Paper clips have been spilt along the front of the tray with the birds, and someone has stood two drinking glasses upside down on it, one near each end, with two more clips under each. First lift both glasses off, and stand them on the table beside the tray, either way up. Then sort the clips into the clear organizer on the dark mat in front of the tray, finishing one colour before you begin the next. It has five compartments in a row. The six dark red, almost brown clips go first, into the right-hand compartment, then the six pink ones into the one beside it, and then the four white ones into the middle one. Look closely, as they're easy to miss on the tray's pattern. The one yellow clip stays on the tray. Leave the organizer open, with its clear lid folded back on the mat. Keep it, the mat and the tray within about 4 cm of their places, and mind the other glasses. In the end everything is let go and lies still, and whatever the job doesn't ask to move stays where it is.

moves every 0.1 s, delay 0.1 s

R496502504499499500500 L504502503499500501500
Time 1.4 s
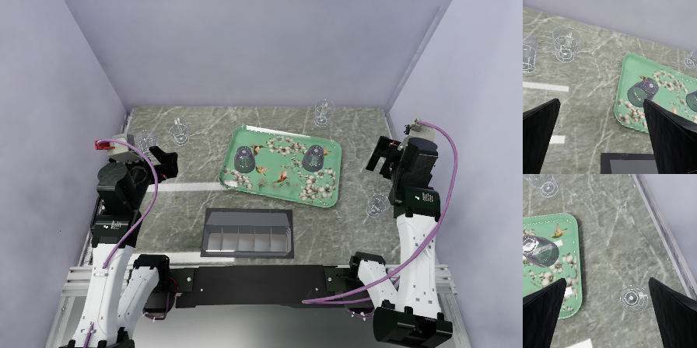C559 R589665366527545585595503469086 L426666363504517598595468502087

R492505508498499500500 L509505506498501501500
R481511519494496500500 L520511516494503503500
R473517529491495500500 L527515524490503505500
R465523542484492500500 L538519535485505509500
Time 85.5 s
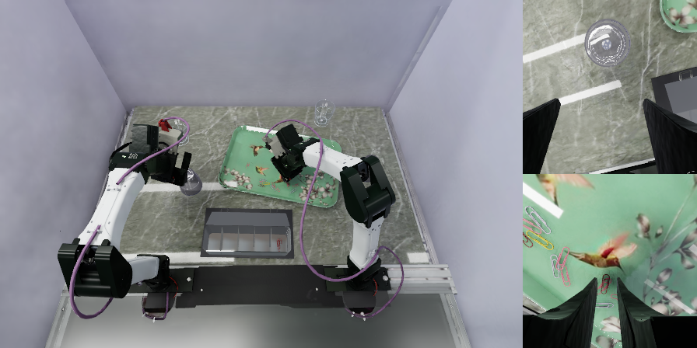C559 R518729384476592531576498565019 L425698365512583555596504473086

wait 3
R501500498500498499500
R501501496500496499500
R501503496500496500500
R500505496
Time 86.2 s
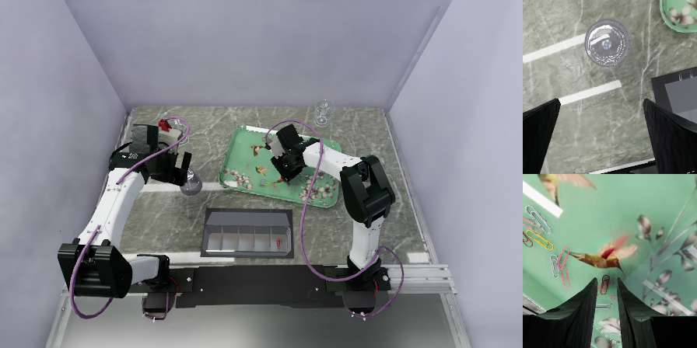C559 R518729383476592530575498567019 L425698365512583555596504473086

R499505499
R498505501
R498505502
R499505501
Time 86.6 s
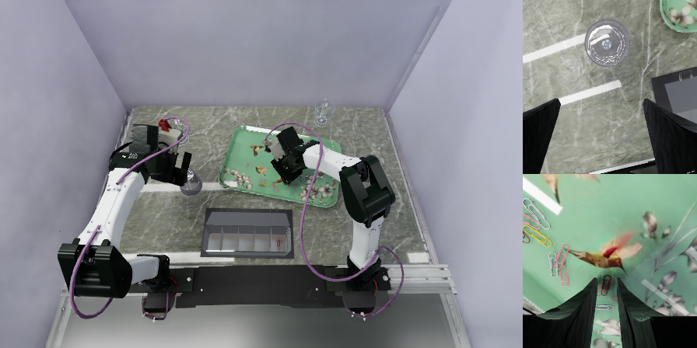C559 R518731382475592529573498568019 L425698365512583555596504473086

R499504501
R499502501
R499502500
R500502500
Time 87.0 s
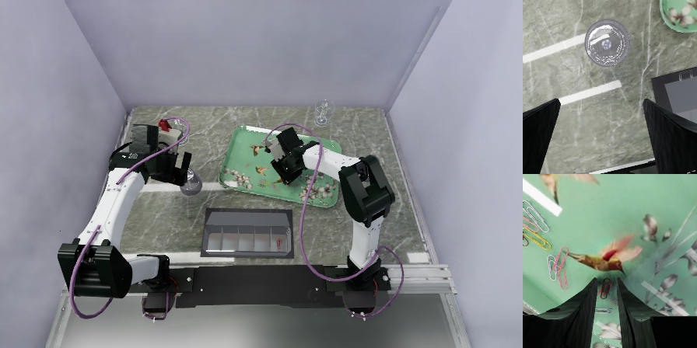C559 R518731383475592530573498568019 L425698365512583555596504473086

R500502499
R500502499
R500502499
R500502499
R500502499
R501502499
R501502499
R500502499499500499486
R500502499499500499486
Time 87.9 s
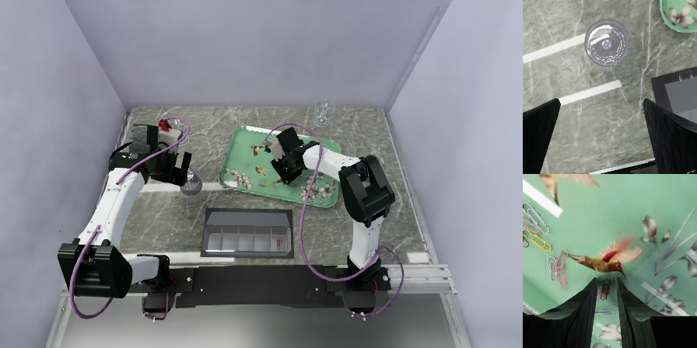C559 R518731383474592530573498568017 L425698365512583555596504473086

R500502498499500499491
R501502498
R501502498
R501502497
R501499498
R502497498
R499492502
R497488506
R499481504
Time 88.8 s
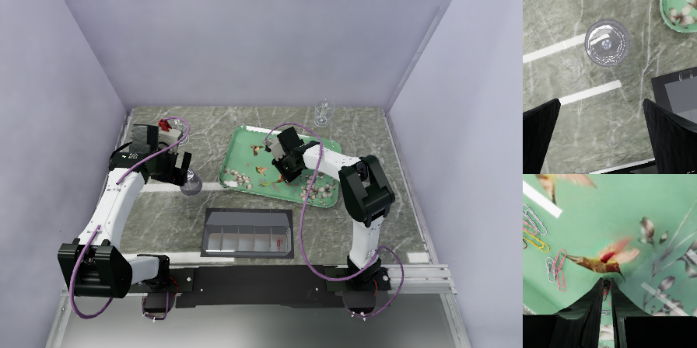C559 R518731383474592530573498568007 L425698365512583555596504473086

R501474501
R503469498
R502464498503500502500
R501462501504500502500
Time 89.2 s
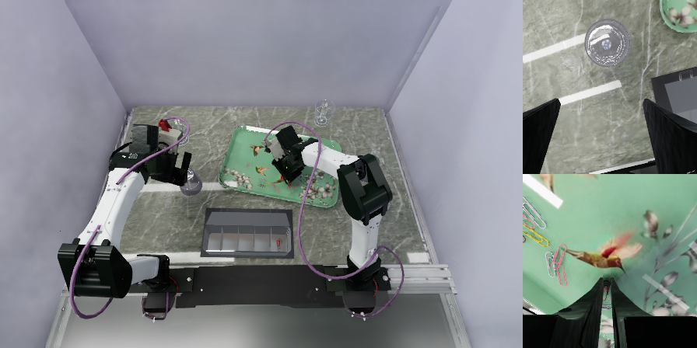C559 R519732382477594525573500568007 L425698365512583555596504473086

R499461503506500503500
R497463506507500504500
R496466508508500504500
R496468509508500504500
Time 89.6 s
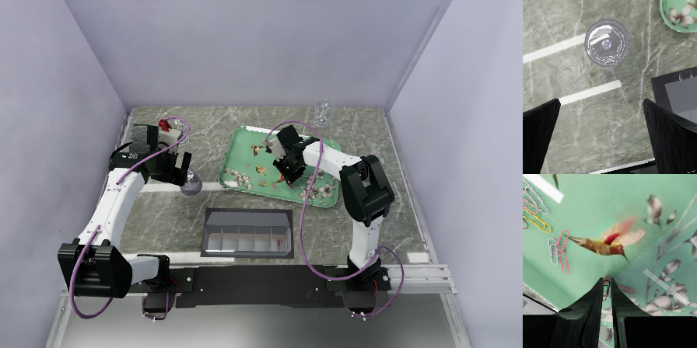C559 R520730380478595523573500568007 L425698365512583555596504473086

R495469509507500504500
R495470509507500504500
R495470509507500504500
R495471509507500504500
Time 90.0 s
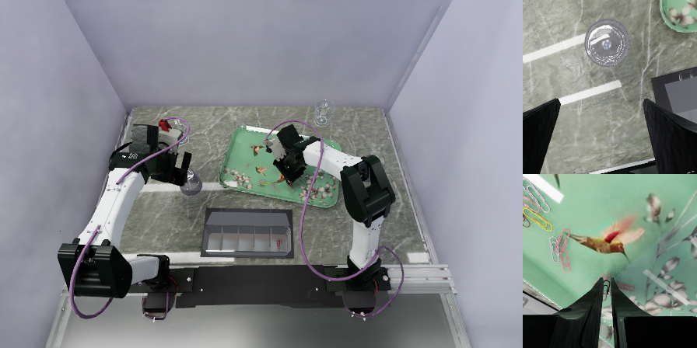C559 R520728380478595524573500568007 L425698365512583555596504473086

R496478508506500503500
R498489504503500502500
hold
R501507498
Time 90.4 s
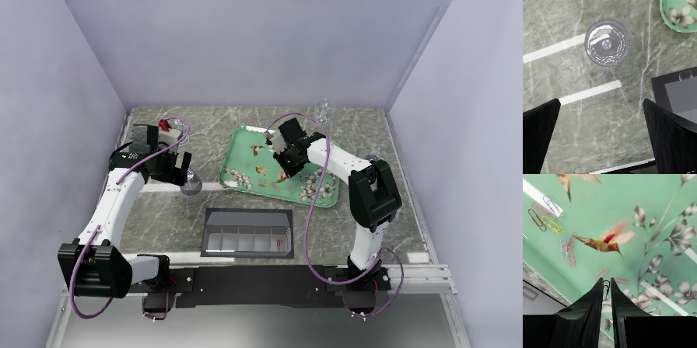C559 R518720382474592531573498568007 L425698365512583555596504473086

R501506498
R501506498
R501506498
R501506499
R501506499
R501506499
R501506499
R501506499
R501505499
R501504499
R501502499
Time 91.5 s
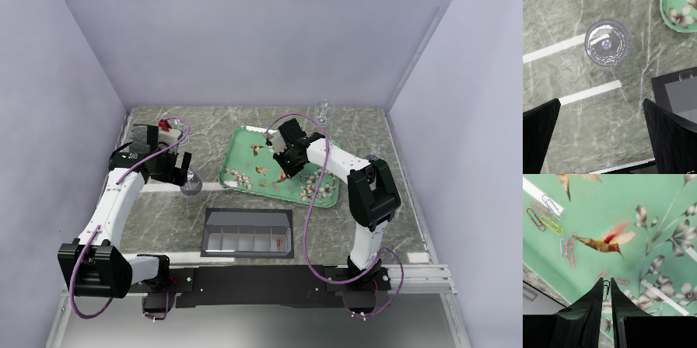C559 R518721382474592530573499568007 L425698365512583555596504473086

hold
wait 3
R498497495
R497496488
R494491472501505500500
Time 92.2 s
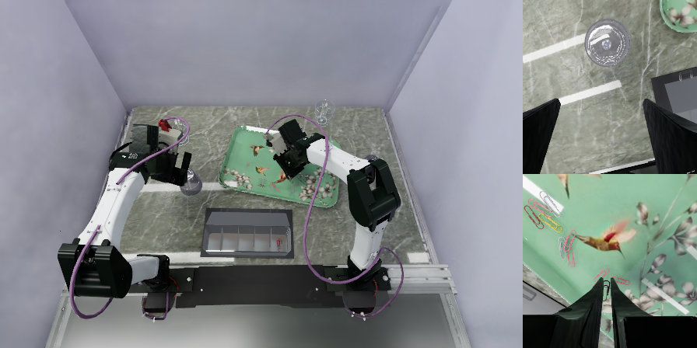C559 R519723381475593528573499568006 L425698365512583555596504473086

R491482459502510500500
R486469445504521501500
R484461439506532502500
R489464435505542501500
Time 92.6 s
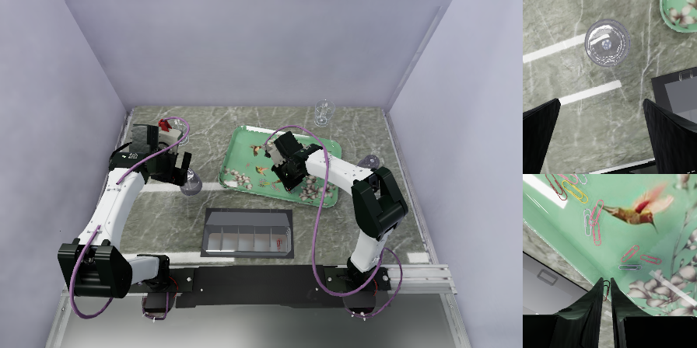C559 R516721367478593528578500562006 L425698365512583555596504473086

R496470433503548500500
R501477437501549498500
R505480440501548497500
R508482446502541497500
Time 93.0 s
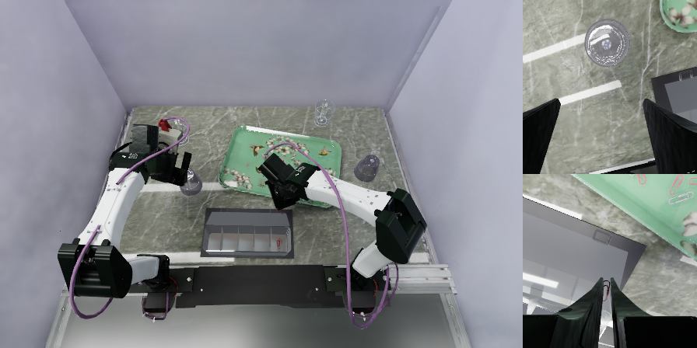C559 R511713347487593535595501533006 L425698365512583555596504473086

R508480450503535497500
R507481459505525498500
R505483466506518499500
R504493477506512500505
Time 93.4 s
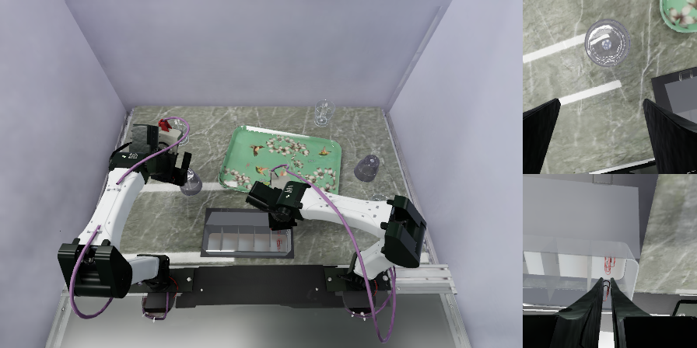C559 R510712330500594534600498508006 L425698365512583555596504473086

R504501485506509500500
R506515494506507499500
R508527500506505499500
R504528504506504500500
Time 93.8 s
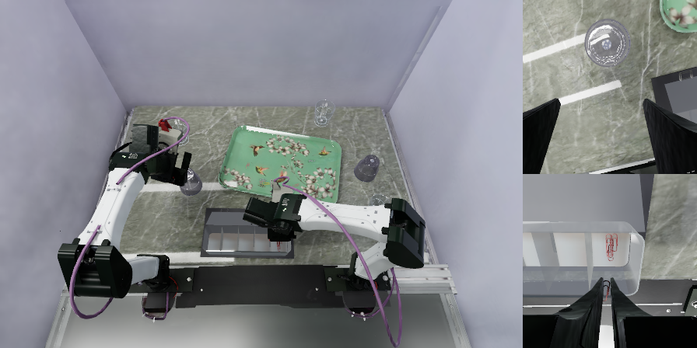C559 R511715323503594534600497501006 L425698365512583555596504473086

R500525506507503501500
R496516508507502502500
R496511508507501501500
R498505507506501500500
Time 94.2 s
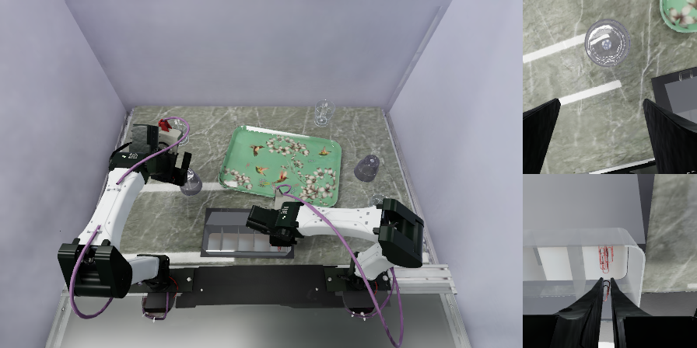C559 R512723323503594534600497499006 L425698365512583555596504473086

R499501507506501499500
R501499506505501498500
R503499505505501498500
R504498505505501498500
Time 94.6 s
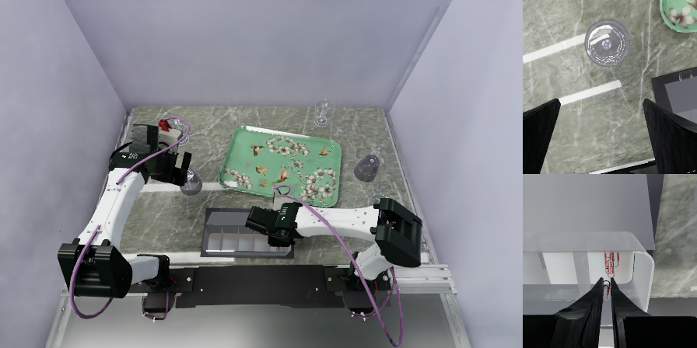C559 R511725324501594535600499499006 L425698365512583555596504473086

R504498505505501498500
R504498504505501498500
R503498502503500498500
R503499501
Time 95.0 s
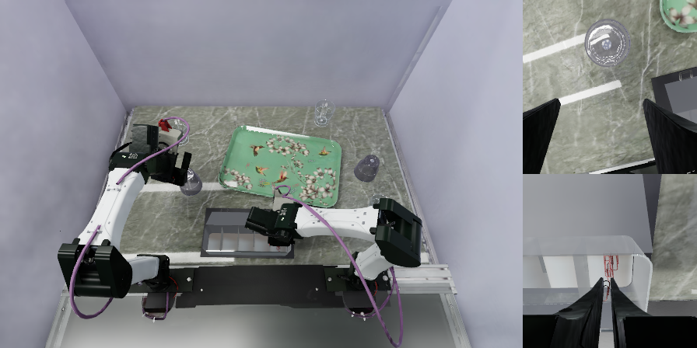C559 R511724325502592538600499498006 L425698365512583555596504473086

R503499500
R503500500
R502500499
hold
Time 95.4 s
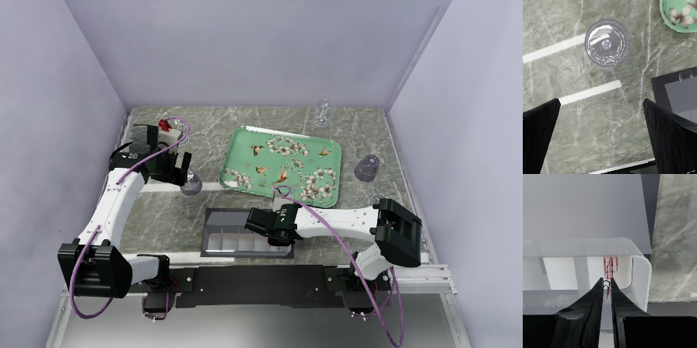C559 R511724325502592540600498498006 L425698365512583555596504473086

R501499499500500500514
R501499499500500500508
R500493499500500500505
R500488500
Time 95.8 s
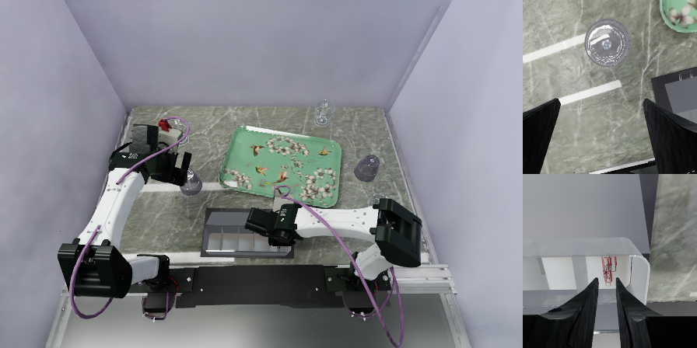C559 R512724325503592539600497498016 L425698365512583555596504473086

R499474501
R495460502
R491455509501498504500
R492458514501495503500
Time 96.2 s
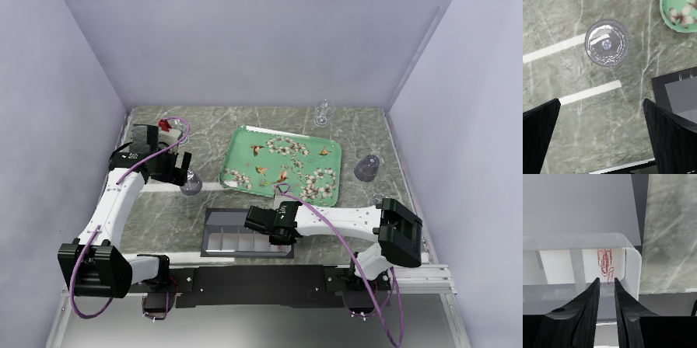C559 R512719325505592539600496498014 L425698365512583555596504473086

R493472524500489501500
R492483532499484500500
R486494544499474500500
R477504552498465501500
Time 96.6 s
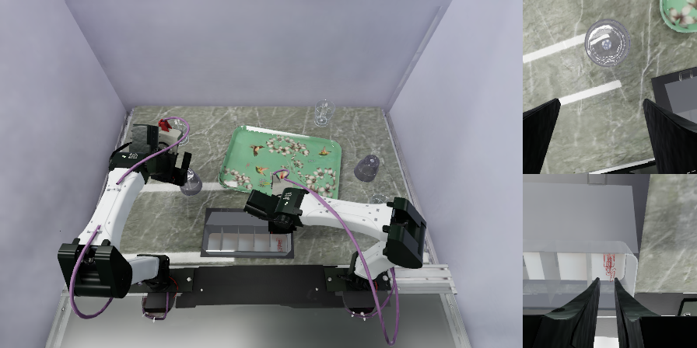C559 R511711332502591540600495505014 L425698365512583555596504473086

R467509559498454503500
R461510563499447505500
R457507563500444507500
R456504563501442509500
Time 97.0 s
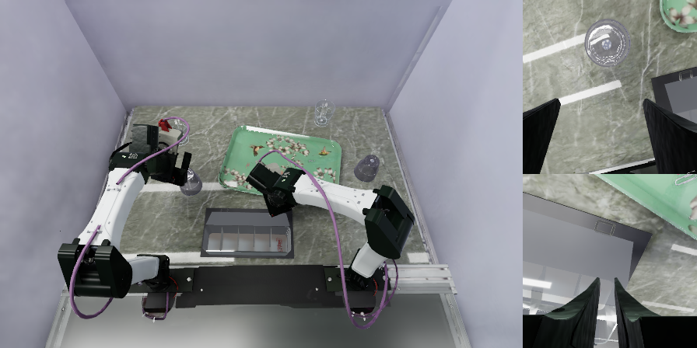C559 R508717347494594534592492538014 L425698365512583555596504473086

R457502560501445510500
R460502557501449510500
R464502552502455509500
R467503547502461509500
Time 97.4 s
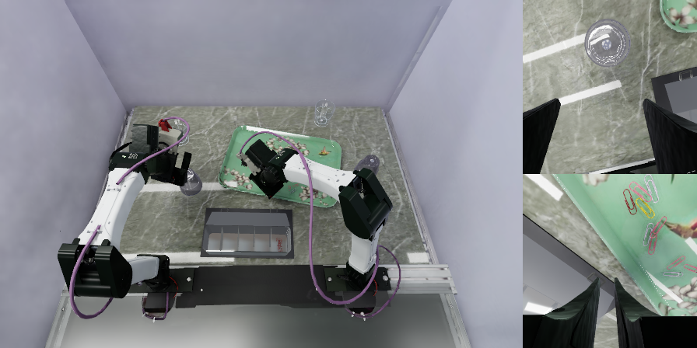C559 R501721363479595525567495574014 L425698365512583555596504473086

R472506539501468508500
R476509533501474508500
R482512521500481507500
R486514513500487507500
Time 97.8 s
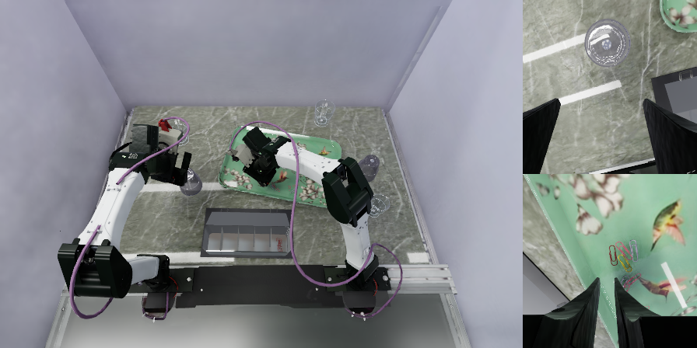C559 R495725374472594519545496589014 L425698365512583555596504473086

R487509508500492507500
R486505508501494508500
R487503508501496508500
R488502507501497508500
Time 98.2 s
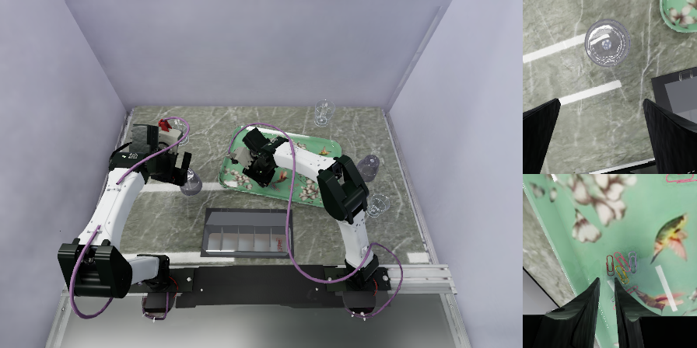C559 R495728375471594516540496592014 L425698365512583555596504473086

R489503506500497507500
R490503505499497507500
R490502505499497507500
R490502505499497507500
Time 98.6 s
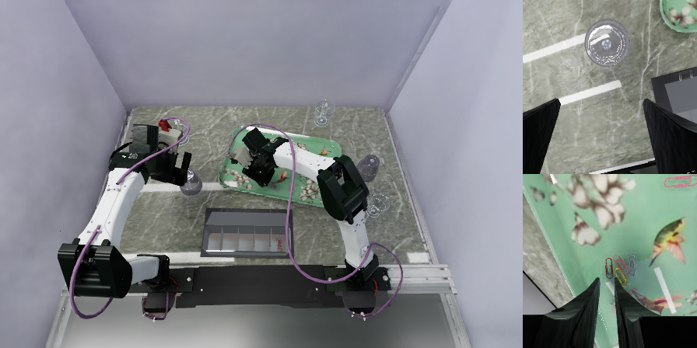C559 R494728375470594517539496592014 L425698365512583555596504473086

R491501505500498506500
R493500503500498504500
R495499501
R497499500
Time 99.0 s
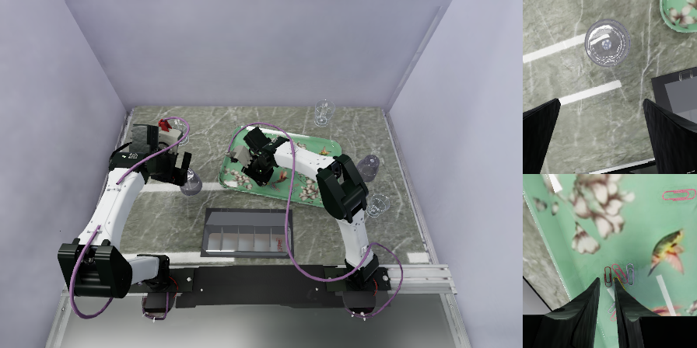C559 R493729377465592515538499593014 L425698365512583555596504473086

hold
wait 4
R500501499501497500500
R501504498501494500500
R501504498501494500500
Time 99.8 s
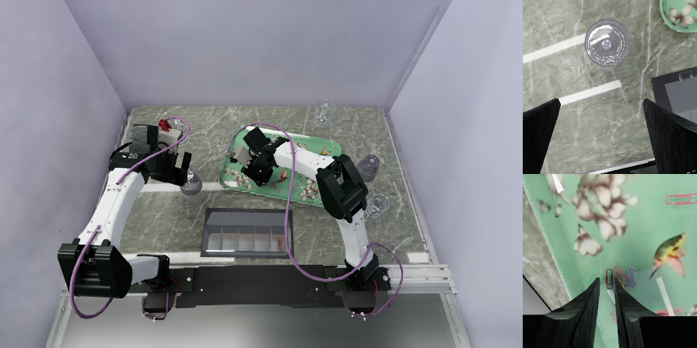C559 R492729376464592515536499593014 L425698365512583555596504473086

R501506498500496500500
R501509497
R502511496
R502512496
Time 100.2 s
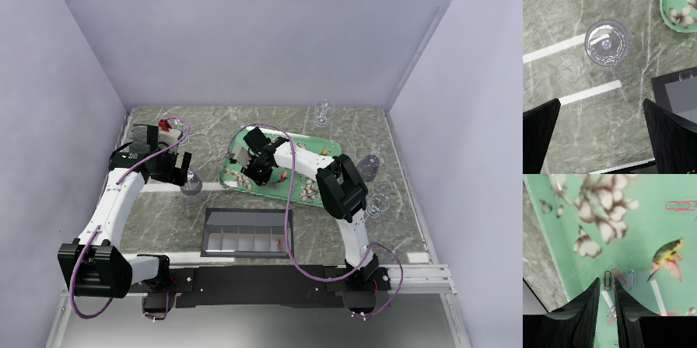C559 R492729377463592515532498595014 L425698365512583555596504473086

R502511495
R502508496
R502506496
R502505496
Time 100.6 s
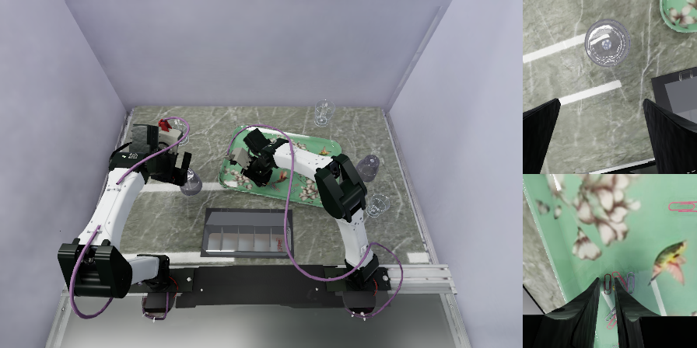C559 R492731377463592515532498595014 L425698365512583555596504473086

R502506496
R502505496
R501503498
R501502498
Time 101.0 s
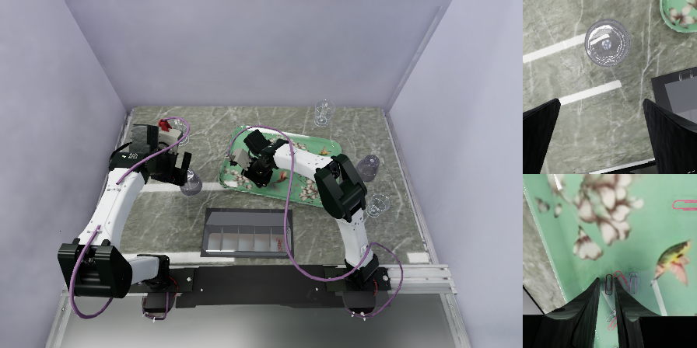C559 R492731376463592514532498595014 L425698365512583555596504473086

R501502498
R501502498
R501502498499500500492
R501502498499500500492
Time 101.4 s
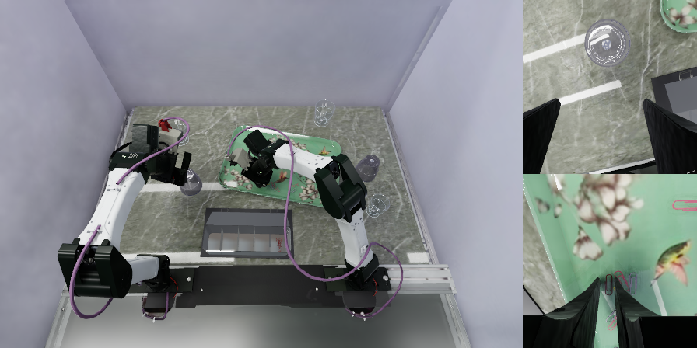C559 R492731376463592514532498595012 L425698365512583555596504473086

R502502498499500499495
R502502497
R503502497
R503502498
R503502498499500499506
R503502498
R503502497
R502502497
R502502497
R502502497
R503502498
R503502497
R503495498
R502488497
R503475497499505499500
R503461496499509499500
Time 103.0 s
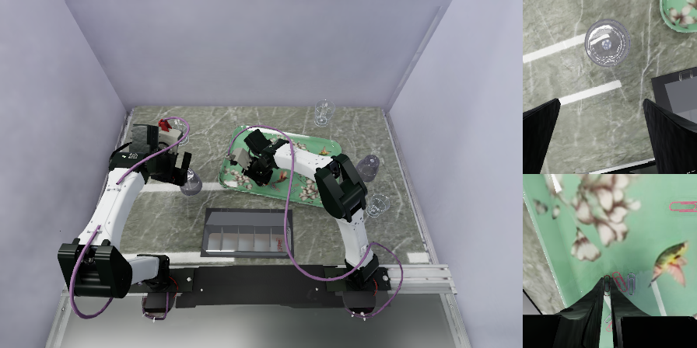C559 R492731377463592514532498595005 L425698365512583555596504473087

R504453493500515500500
R502446494503519501500
R501443489506524502500
R502446482507527503500
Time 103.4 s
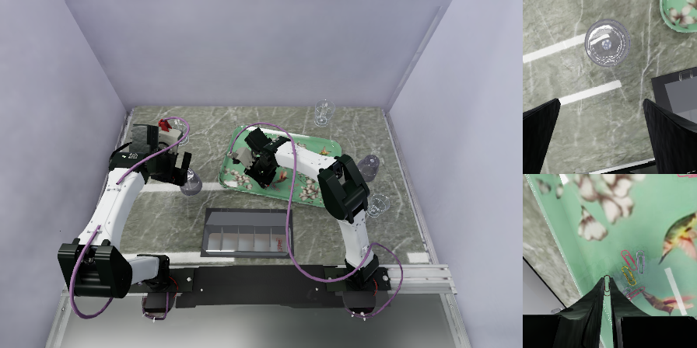C559 R495727373469594512543502590005 L425698365512583555596504473087

R507455468507537502500
R514464458506545501500
R517468453506554501500
R517467453507560502500
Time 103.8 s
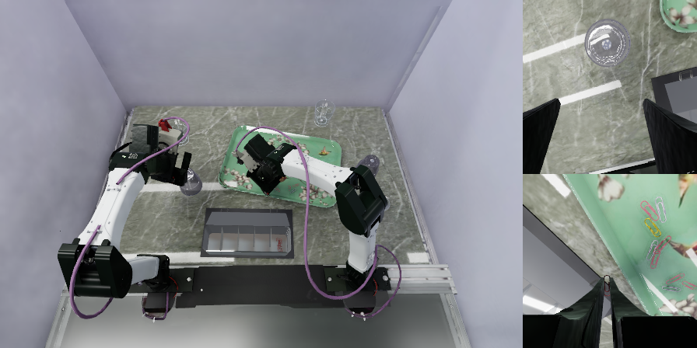C559 R498719361476595522567500574005 L425698365512583555596504473087

R519467454508561503500
R521469455508560502500
R522473457508553501500
R523475459508547501500
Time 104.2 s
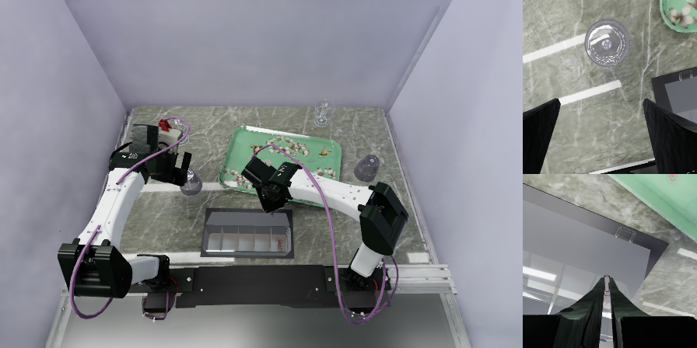C559 R503713344491594532594498533005 L425698365512583555596504473087

R523481462507534500500
R522485466507523500500
R517494476507515501500
R513502484508510501500
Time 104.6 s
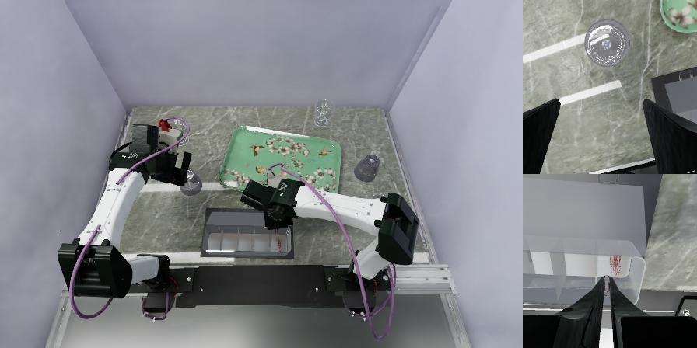C559 R509711330502594533600496506005 L425698365512583555596504473087

R508515495508508501500
R503523503508506502500
R496523509508504504500
R491520512509503506500
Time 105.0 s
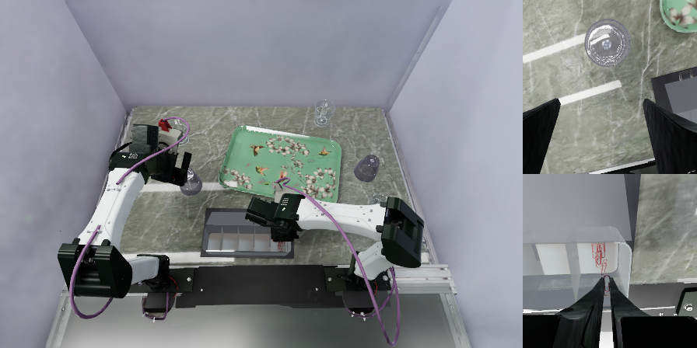C559 R515719324507594532600492500005 L425698365512583555596504473087

R487512513509502506500
R487507513509502505500
R488500513508502504500
R490496512508501503500
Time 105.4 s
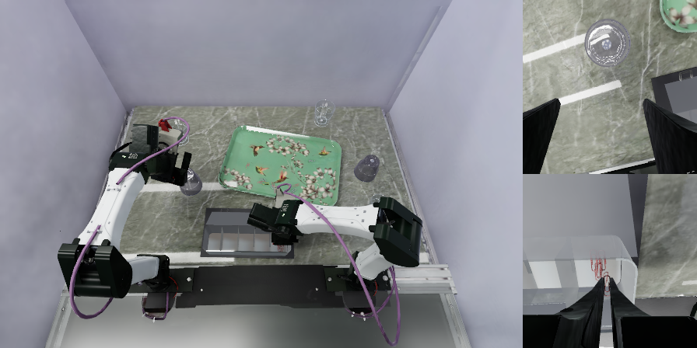C559 R514726325505594533600495499005 L425698365512583555596504473087

R493494511508501502500
R495493510507501502500
R496494510507501501500
R496493510507501501500
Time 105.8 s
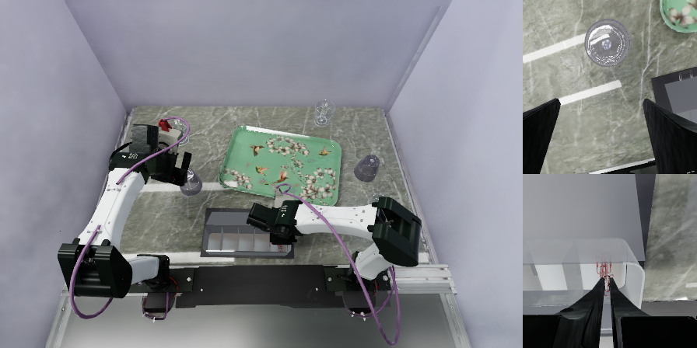C559 R513726325504594534600496499005 L425698365512583555596504473087

R496493509507501501500
R496494507505501501500
R496495505503501502500
R496495503
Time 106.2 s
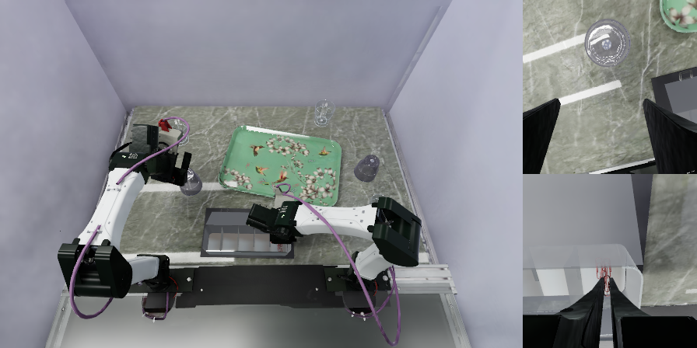C559 R513725327505592538600495498005 L425698365512583555596504473087

R496495502
R496496501
R496496501
R498497500
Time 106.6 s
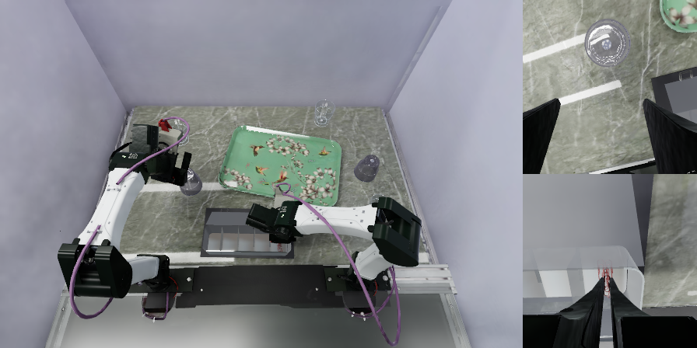C559 R512725327504592539600496498005 L425698365512583555596504473087

R499498500
hold
hold
R500498499500500500514
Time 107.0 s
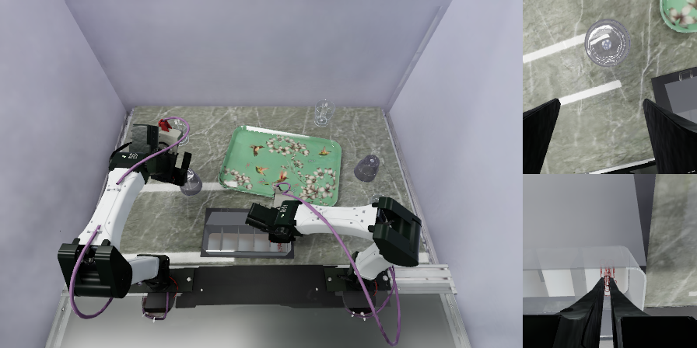C559 R512724328504592539600497498005 L425698365512583555596504473087

R500498499500500500513
R500494499500500500510
R501489499
R502476499
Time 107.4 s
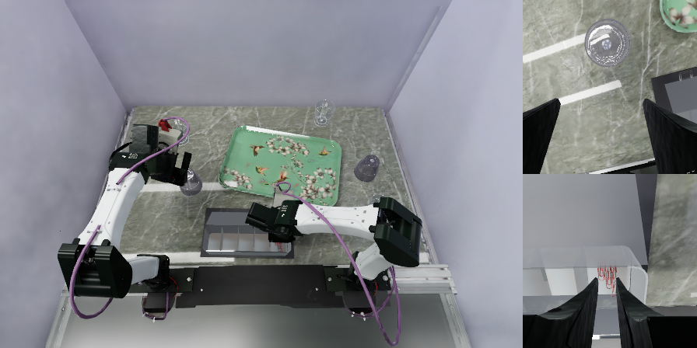C559 R511723328503592540600498498018 L425698365512583555596504473087

R504466499
R508466504499502497500
R513471508498504496500
R521485518497509494500
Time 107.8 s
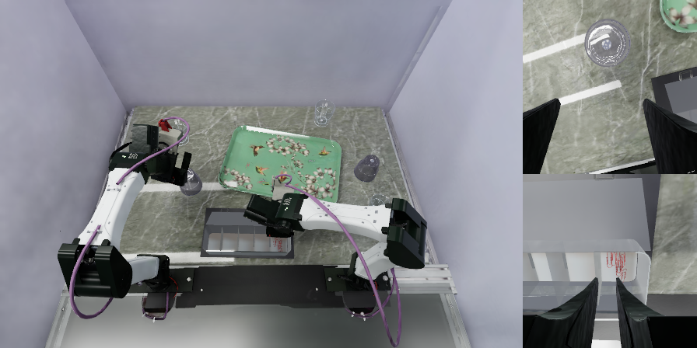C559 R509713329499591541600503497018 L425698365512583555596504473087

R526495527497514494500
R530506539497522494500
R530514546497529495500
R529520552496536495500
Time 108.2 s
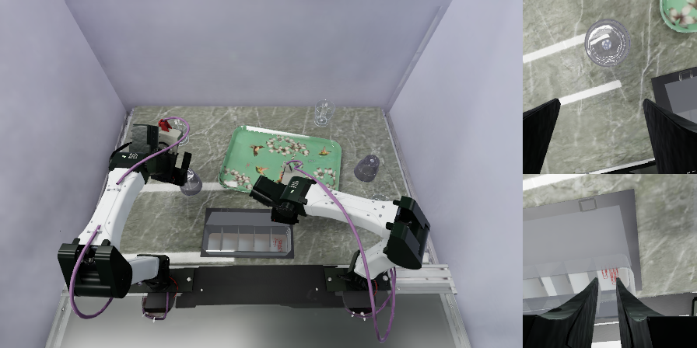C559 R515708340506591540598502480018 L425698365512583555596504473087

R529524554496541496500
R528522553497542497500
R528521551498543497500
R526519547498540497500
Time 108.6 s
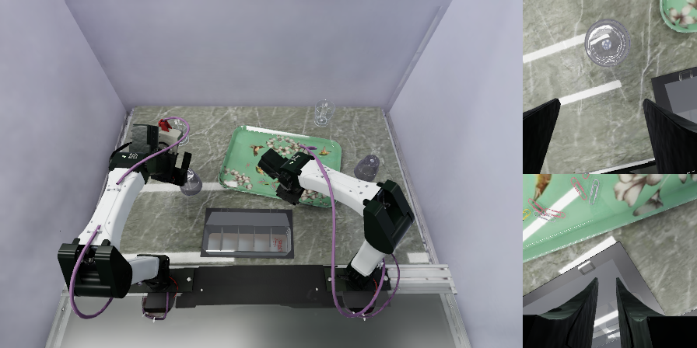C559 R523713359521592532582501443018 L425698365512583555596504473087

R525520543497537496500
R524521536497531496500
R524521532496527496500
R522525523496521496500
